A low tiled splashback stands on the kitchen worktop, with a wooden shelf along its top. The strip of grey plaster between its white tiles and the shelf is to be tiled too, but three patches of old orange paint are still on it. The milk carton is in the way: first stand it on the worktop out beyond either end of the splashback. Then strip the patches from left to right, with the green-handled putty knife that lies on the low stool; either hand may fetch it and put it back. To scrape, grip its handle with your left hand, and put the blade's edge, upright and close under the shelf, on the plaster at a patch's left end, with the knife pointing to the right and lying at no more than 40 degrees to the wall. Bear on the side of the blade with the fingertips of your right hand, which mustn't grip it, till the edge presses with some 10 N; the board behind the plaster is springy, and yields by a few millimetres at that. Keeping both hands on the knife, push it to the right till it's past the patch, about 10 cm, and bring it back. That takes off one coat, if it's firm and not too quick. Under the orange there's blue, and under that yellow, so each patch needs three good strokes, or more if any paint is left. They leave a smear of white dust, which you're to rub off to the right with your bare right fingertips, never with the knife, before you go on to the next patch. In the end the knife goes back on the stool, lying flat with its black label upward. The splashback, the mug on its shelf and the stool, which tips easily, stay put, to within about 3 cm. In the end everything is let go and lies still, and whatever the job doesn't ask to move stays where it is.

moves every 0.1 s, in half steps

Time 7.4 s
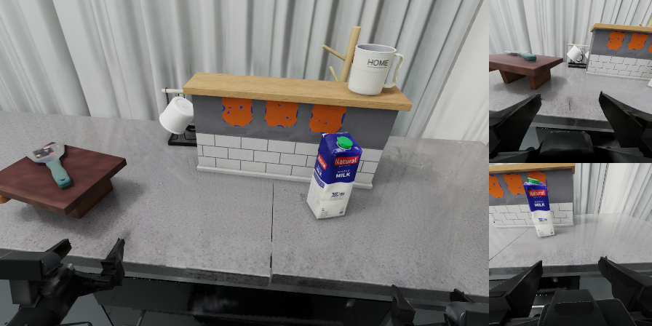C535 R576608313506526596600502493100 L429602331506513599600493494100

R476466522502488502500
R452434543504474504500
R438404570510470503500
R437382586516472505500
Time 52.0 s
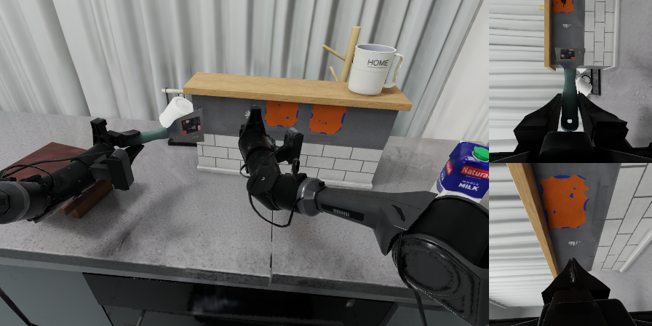C535 R500572394483496598498600503000 L437577384545502589501600497027

R502504496
R504506500
R504506502
R504506502
R504506502
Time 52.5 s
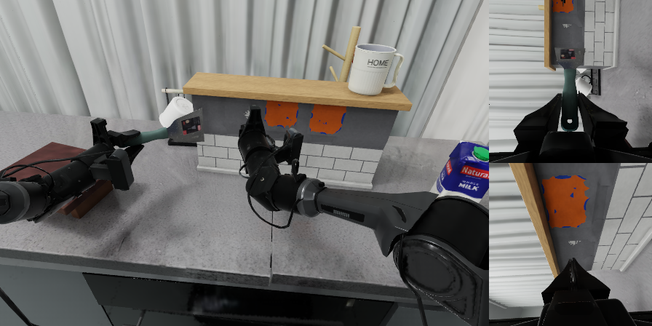C535 R500571394483496598498600503000 L437577384545502589501600497027

R502506500
R502506500
R500504500
hold
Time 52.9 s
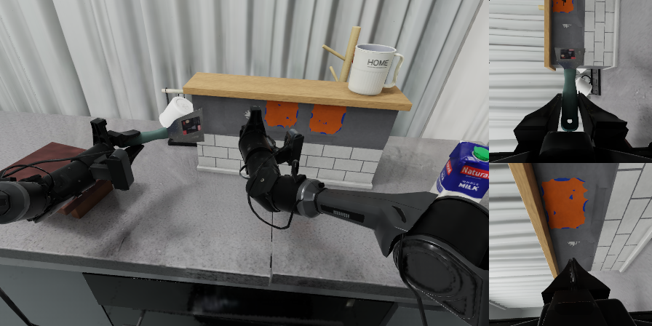C535 R500572394484496599498600503000 L437577384545502589501600497027

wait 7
R480504526498498498500
R464504549500494498500
R459506554498492498500
R457508562498492498500
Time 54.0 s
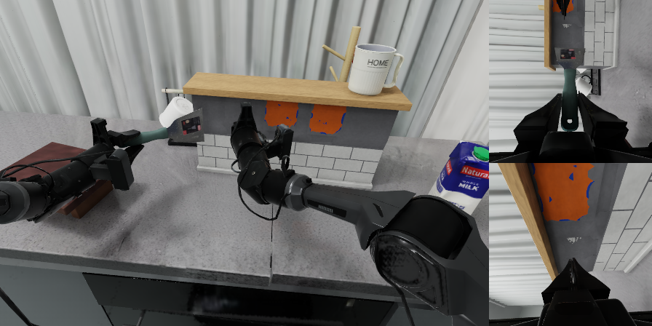C535 R494572400481496598499600504000 L437577384545502589501600497027

R458508570498492500500
R463502562498492500500
R483500558498494500500
R499496558
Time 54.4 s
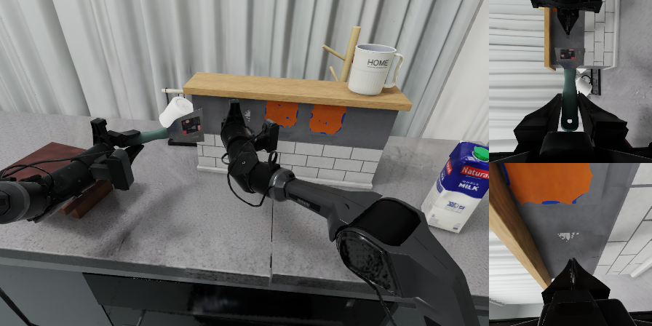C535 R488575409478497598499600503000 L437577384545502589501600497027

R512490545
R517488531
R528486516500500502500
R543488514
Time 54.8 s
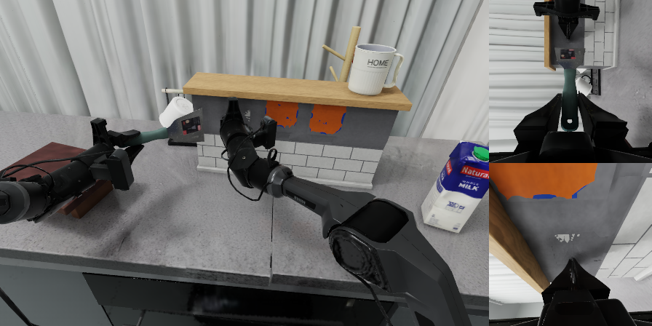C535 R487575412477498597500600502000 L437577384545502589501600497027

R555488513500506504500
R565486512500506504500
R569482510500508504500
R573478509502508504500
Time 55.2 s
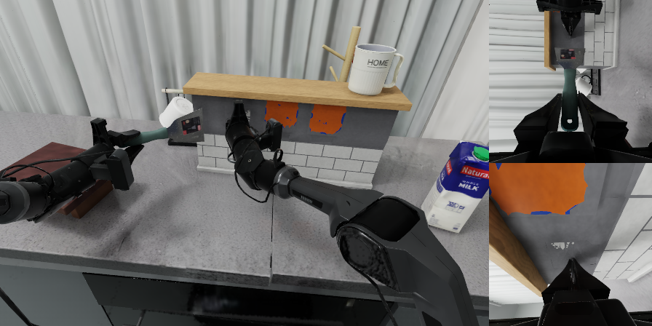C535 R491577411477499597501600501000 L437577384545502589501600497027

R573474509503510506500
R575472509505510506500
R575472509505510506500
R577472509505512506500
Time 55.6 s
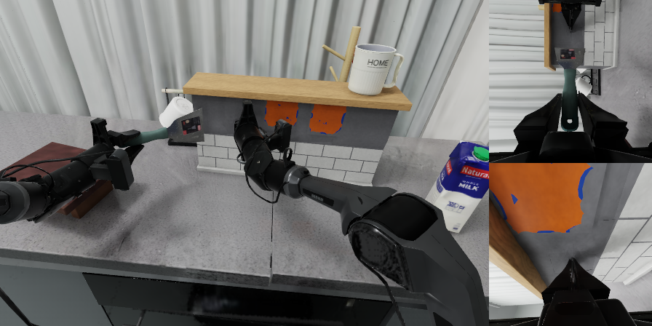C535 R496577411478500597501600500000 L437577384545502589501600497027

R577472509505512506500
R579472507505512508500
R560472481505512508500
R544472458505512508500
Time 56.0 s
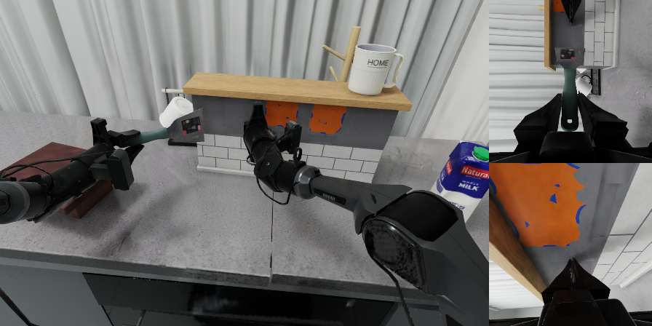C535 R503577409481500598501600500000 L437577384545502589501600497027

R527472443505510506500
R510472453505504506500
R492476459505500506500
R487482463503500506500
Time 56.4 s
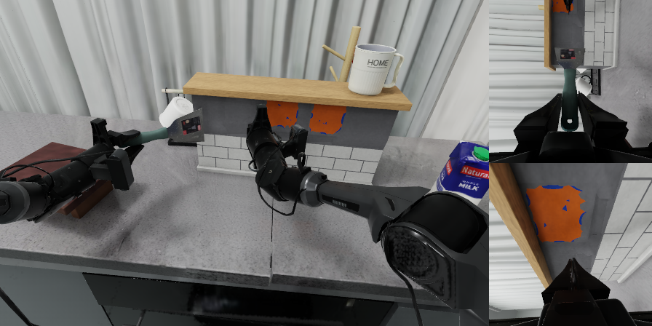C535 R504575402483499598501600501000 L437577384545502589501600497027

R489486467503502506500
R489486471503502506500
R494486476
R496486480
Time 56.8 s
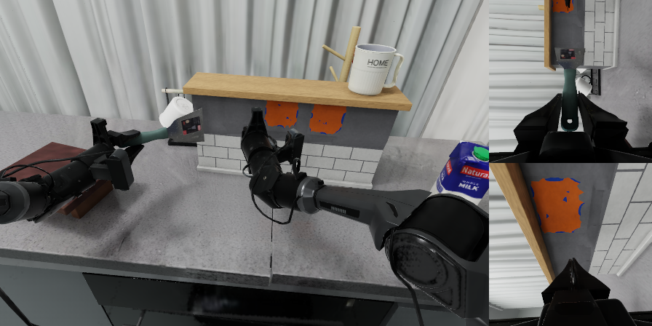C535 R501574397483498599499600502000 L437577384545502589501600497027

R498488482
R497488484
R494488482
R497490486
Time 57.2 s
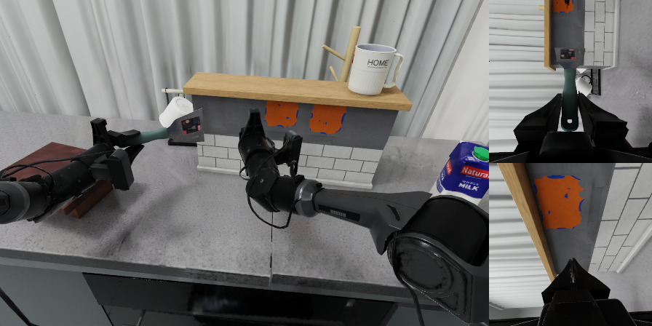C535 R500574395483498599499600502000 L437577384545502589501600497027

R501490490
R504490496
R506490497
R504490498
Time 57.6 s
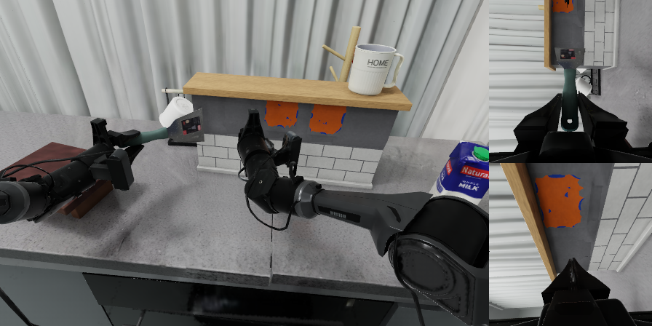C535 R499574394483498599499600502000 L437577384545502589501600497027

R504490498
R504492500
R502496500
hold
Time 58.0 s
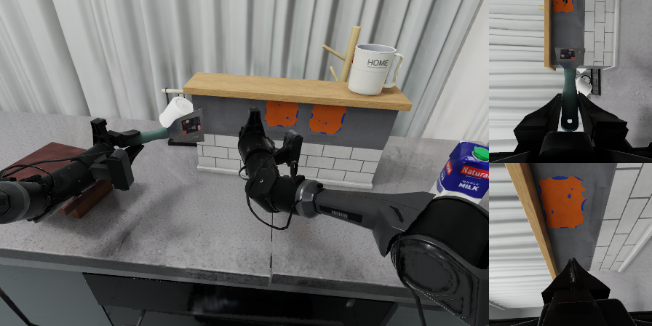C535 R500573394484497599499600503000 L437577384545502589501600497027

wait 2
L530500503502502500490
L559502509
L563502510502502500490
L565504510500502500490
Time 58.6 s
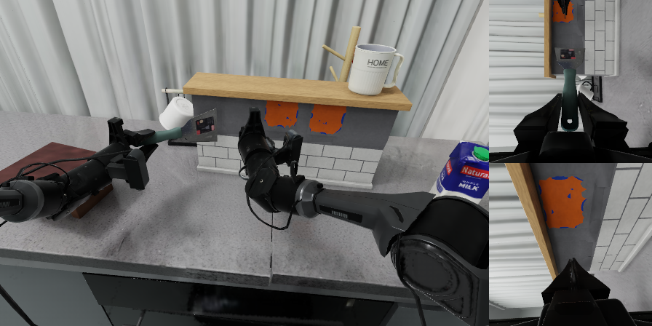C535 R500573394484497599499600503000 L447577385547501588500600499027

L569508512
L563508512
R500498498496488498500 L566506520500502500490
R498498496494476499500 L571502526
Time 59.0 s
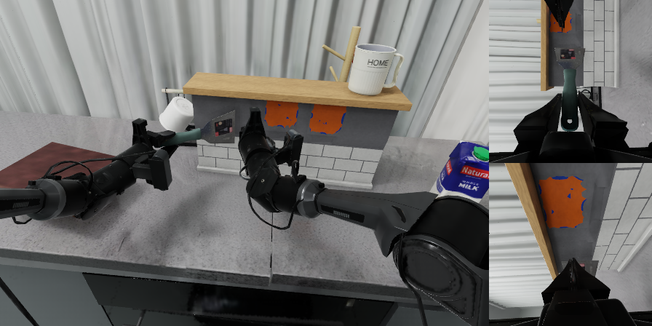C535 R500573394481498598499600502000 L458578387548503588500600497027

R498498496494476499500 L556500523
R497498516494478499500 L555496527
R499500536494480499500 L557494533
R501502554494486501500 L551480530
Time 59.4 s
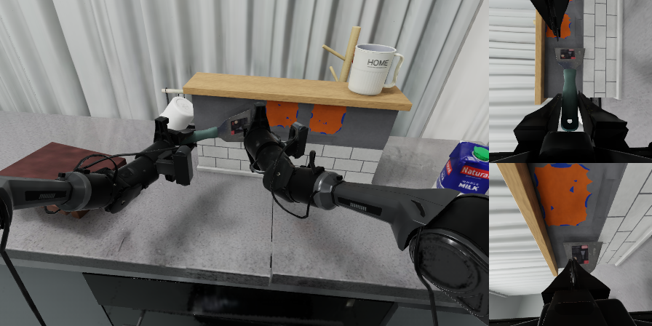C535 R500571396469501595500600499000 L467579391548504588500600495027

R504502566496492500500 L538468523
R506518566 L523464514506502501490
R510528561 L517468509506504501490
R510518547 L514470503506506499490
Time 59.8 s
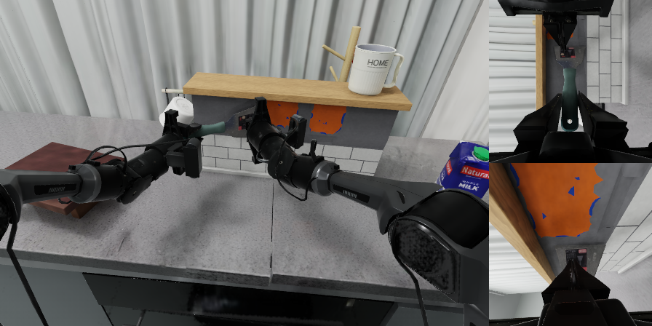C535 R500574405466503594501600498000 L470577394547505588499600495027

R511502535 L516470499506510499490
R514492521501502506500 L522468494506514499490
R520494518501504506500 L531466489506518499490
R537496515501508506500 L551466487506520497490
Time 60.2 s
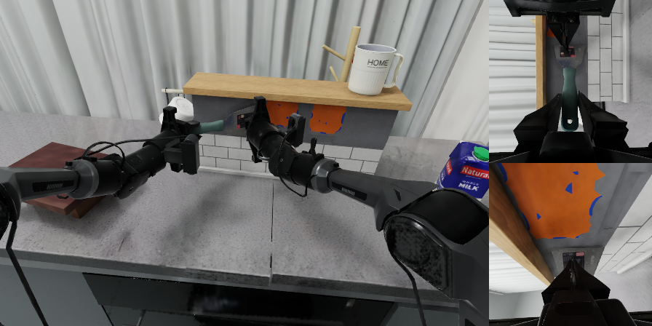C535 R500574406464504593502600497000 L469576395548506588498600494027

R555496513501512506500 L569464488508522497490
R571496510501516506500 L583464488510524499490
R581498511501518506500 L593466488512526499490
R581500511501518506500 L595468485512526499490
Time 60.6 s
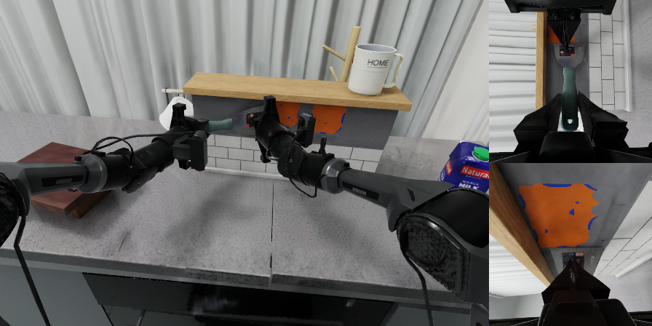C535 R507573405468504595502600497000 L475575396552507585498600493027

R581500511501518506500 L595470483512526499490
R581500509501518506500 L595472481510524499490
R579500509501518506500 L595472481510524497490
R579500509503518506500 L593472482510524497490
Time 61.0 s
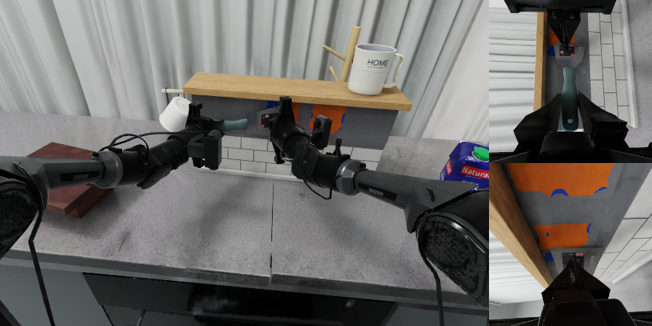C535 R516573405474504596502600496000 L484575397556507582498600493027

R579500509503516508500 L593472482512524499490
R575500509503516508500 L589472480512524499490
R573500509503516506500 L587472480510524499490
R561498509503514506500 L574476477510520499490
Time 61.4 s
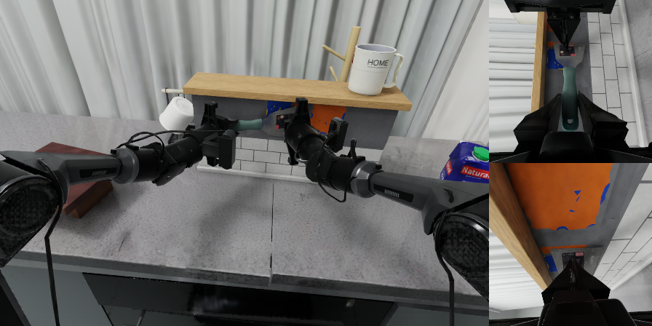C535 R525573404479504598501600496000 L493575399561507579498600494027

R551498507503512506500 L564480474510518497490
R530506497503510506500 L540492470510514499490
R517514488503508506500 L523502468510512499490
R485514493503502506500 L491500467510506499490
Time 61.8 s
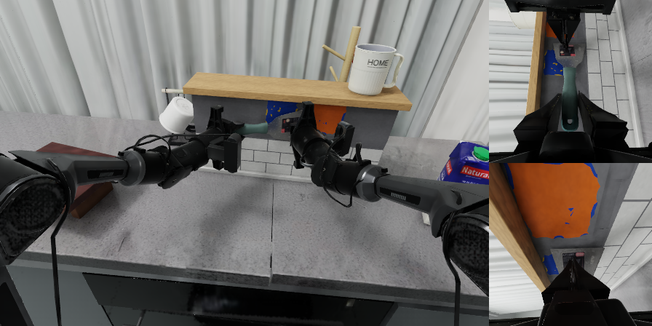C535 R528575402481505598501600495000 L496579397563507578498600492027

R456504500503496508500 L461490469512500501490
R434494508505492506500 L440474475514496499490
R423498515503490506500 L430458478516492499490
R421502517503490506500 L428454480516492497490
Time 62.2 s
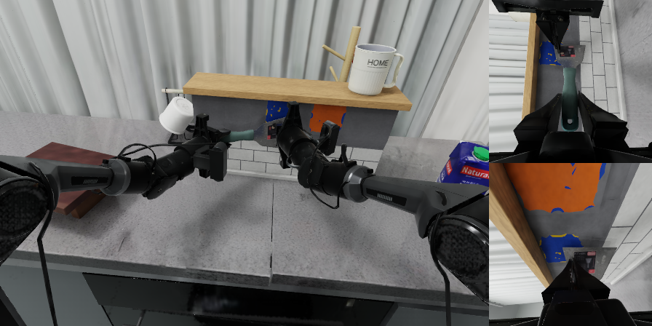C535 R517574402475502597501600498000 L486581395558508581498600491027

R421506517500490504500 L430458482514492499490
R447510515498494504500 L456462484514496497490
R453508512496496504500 L464464483512498499490
R457504512498496504500 L467466485512500499490
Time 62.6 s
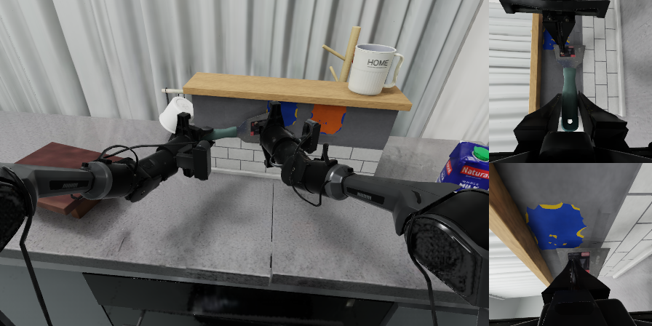C535 R508575404469502595501600498000 L476580394553507584499600493027

R457500512498496504500 L467466485512500499490
R469502509 L481468486512502499490
R477500512 L491466487510504499490
R479496516498500504500 L495466490510506501490
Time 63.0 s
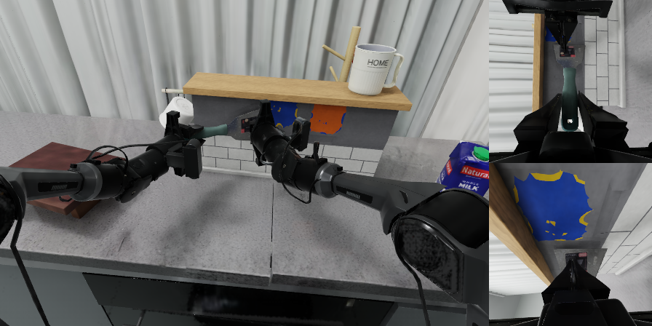C535 R502574405467502594501600498000 L471578394550506586500600493027

R482496518 L497466490510506501490
R489498515 L503468490510508501490
R501498514 L515466489510508501490
R509498515 L525462488512510503490
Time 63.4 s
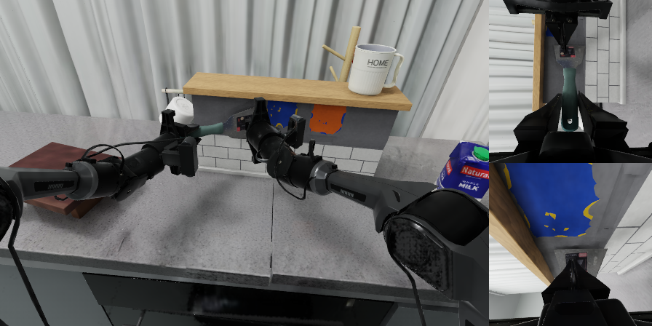C535 R500574406466502594501600498000 L469578395549507587500600492027

R516496519 L529462487512510503490
R520496520 L533460487512510503490
R518498518 L533462485512510501490
R516500517498504504500 L531464485512510501490
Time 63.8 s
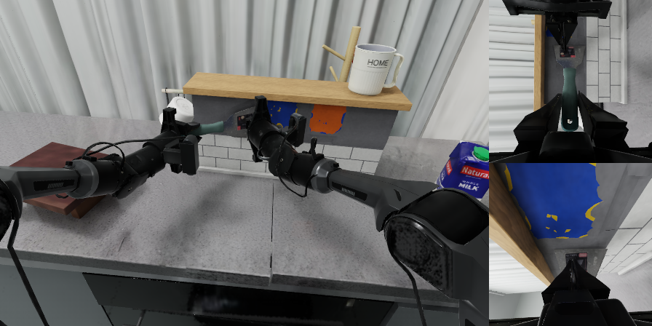C535 R500573406465503594502600498000 L469577395549507587499600493027

R516500517499504506500 L531466485512512499490
R516500517501504506500 L531466485512512499490
R518500516501504506500 L531466485512512499490
R518500516501504506500 L531466485512512499490
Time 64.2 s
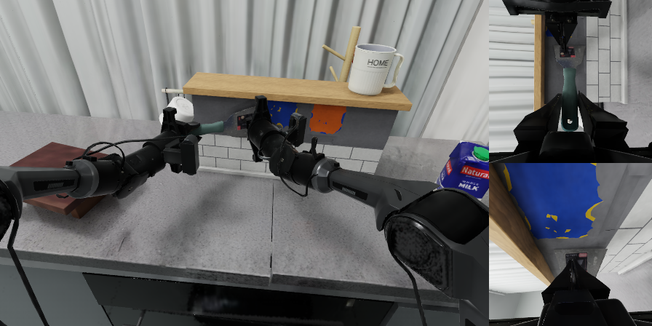C535 R500573407465503594501600497000 L469577395549507587499600493027

R517500515500506504500 L531466485510512499490
R517500515498506504500 L529468485510510499490
R517500515500506504500 L529470485510510499490
R515500515499506506500 L529470485510510499490
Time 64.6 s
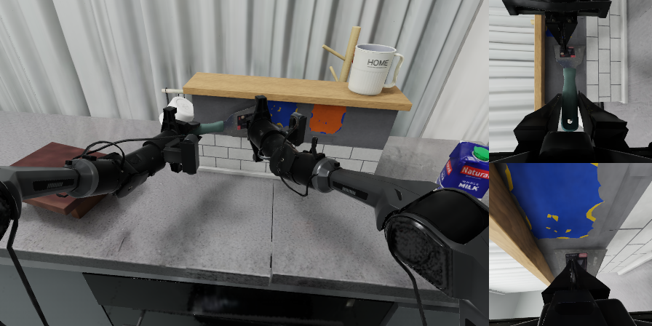C535 R500573407465503594502600498000 L469577395549507587498600493027

R515500515499506506500 L529470485510512497490
R517500515499506506500 L529470485510512497490
R517500515499506506500 L529470485510510497490
R515500515499506506500 L529470485510510497490
R515500515499506506500 L529470485510512497490
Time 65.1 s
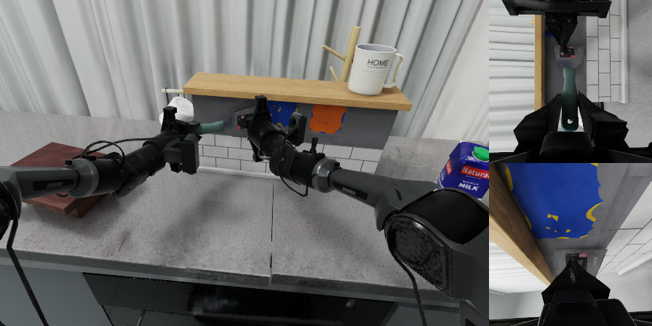C535 R500573407465503594502600498000 L469577395549508587498600492027

R515500515501506506500 L529470485512512497490
R515500515501506506500 L529470485510510497490
R500500500500500500500 L500500500500500500490
hold
hold
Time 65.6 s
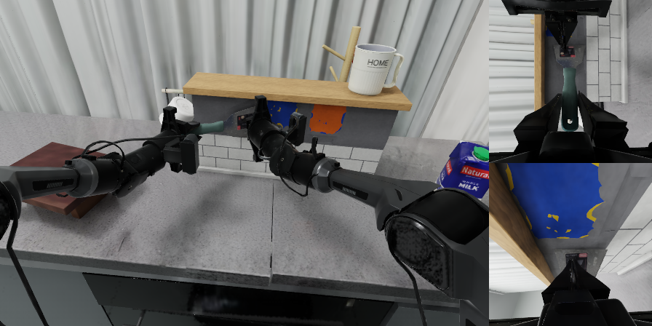C535 R500573406465503594503600498000 L469577395549508587498600492027

L504498498
R504500482 L478502484
R504500459 L451506470
R505500445 L434510462
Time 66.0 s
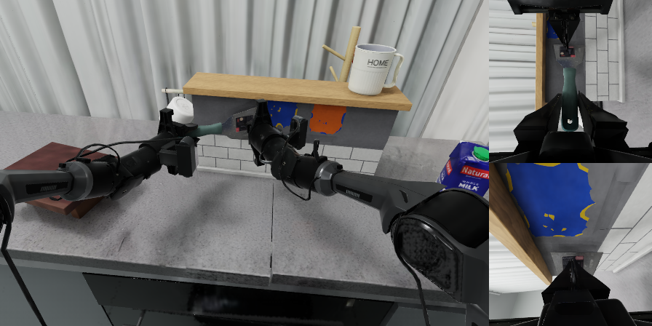C535 R501575403465505593504600496000 L467577392550507586498600493027

R504490455 L439508469
R504482459505502506500 L442512477
R503482466505502506500 L444514481
R505484467503502506500 L446516483
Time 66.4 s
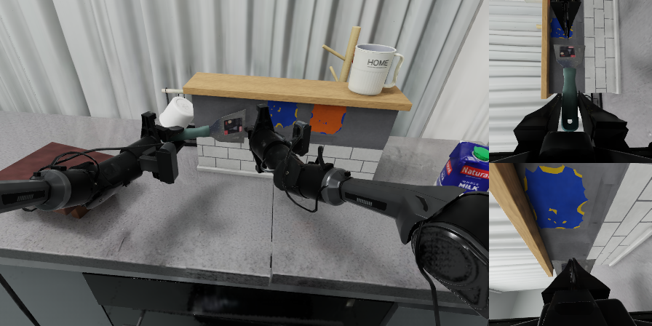C535 R501574396464505593504600497000 L460576387552505585498600495027

R503488472503502506500 L449516487496494500490
R504490478 L455516490496494500490
R504492482503502506500 L459516492496494498490
R503494484501502506500 L461518493494494499490
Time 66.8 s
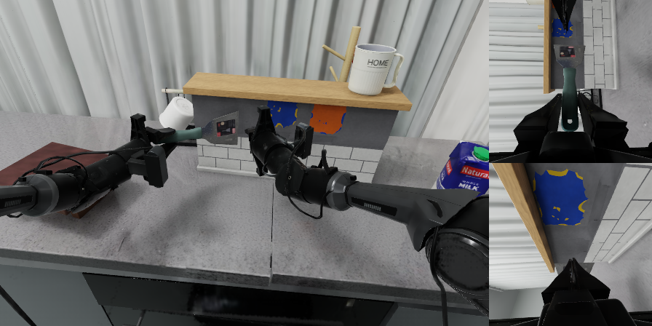C535 R502573393464504593504600497000 L457576385552504585498600496027

R503494486501502506500 L461520495494492499490
R501494486 L462520497494492499490
R503496486 L460522498494492499490
R503498492 L466520501494492499490
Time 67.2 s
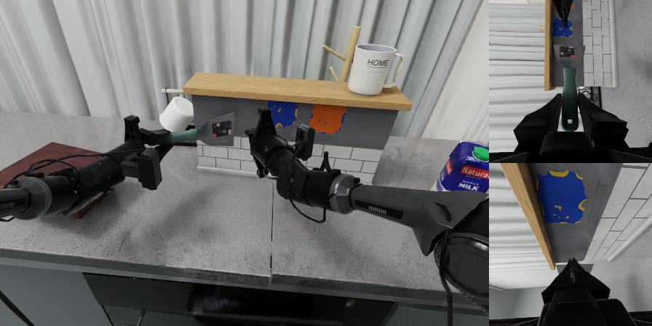C535 R502573390464504593504600497000 L454576383553504585498600496027

R502498496 L470520503494492499490
L474518506494492499490
L474520506494492499490
L474520506494490499490
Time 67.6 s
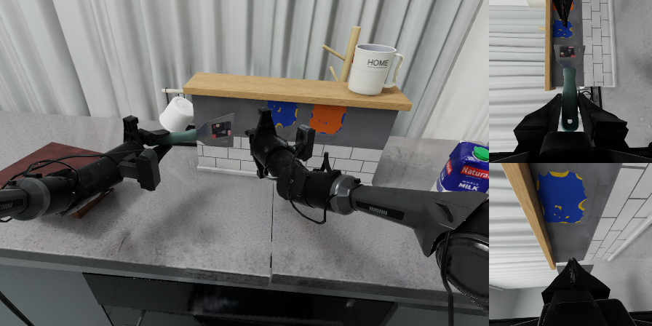C535 R502573390464504593504600498000 L454576383553504585498600496027

L472520506492490497490
L478516506494492499490
L483512508496492498490
L490508505496496498490
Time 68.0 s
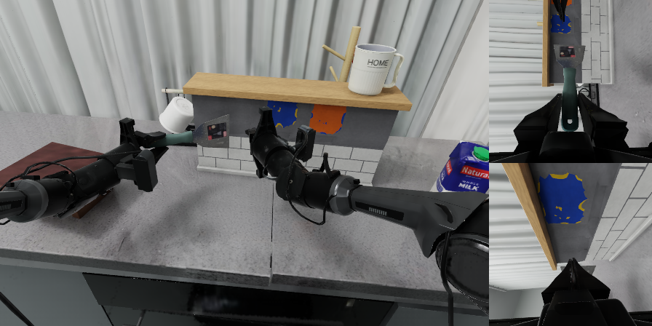C535 R502573390465503594502600498000 L452578383551505586499600494027

L494506505
L496504502
L500504502
hold
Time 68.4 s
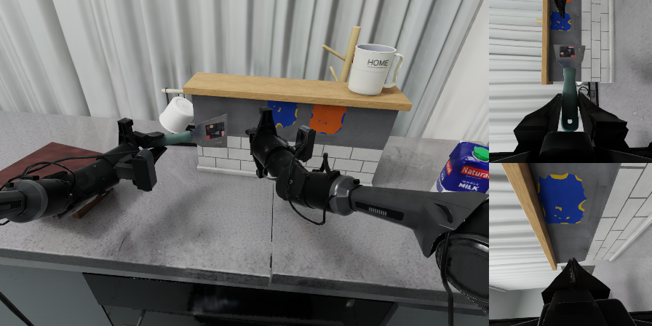C535 R502573390465503594502600498000 L451578383550506587499600494027

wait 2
L528502516502498500490
L553502529504494500490
L549498530506494501490
L549492532506494499490
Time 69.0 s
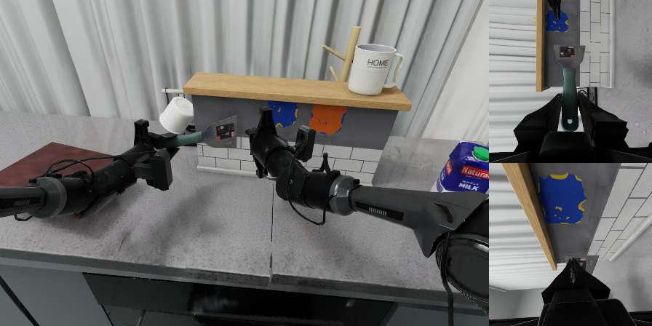C535 R502573390465503594502600498000 L457580387548507588499600493027

L555488533506496499490
R488500527500502502500 L565484534508498499490
R477500554498504504500 L565480532508500501490
R477502552 L546478520508502501490
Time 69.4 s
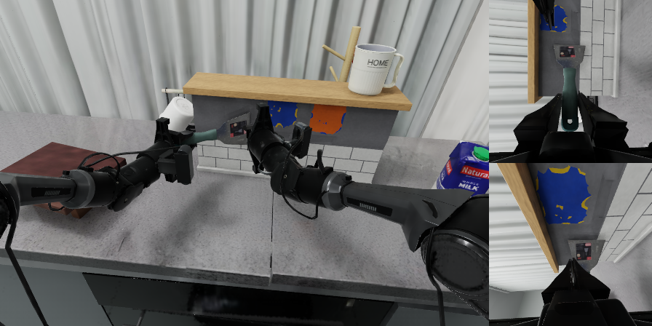C535 R500572394466501594499600498000 L466582393545507589500600492027

R487508557 L533464513508502501490
R500508564 L527452508510504501490
R508512568 L523448506510504501490
R516518563 L518450504510504501490
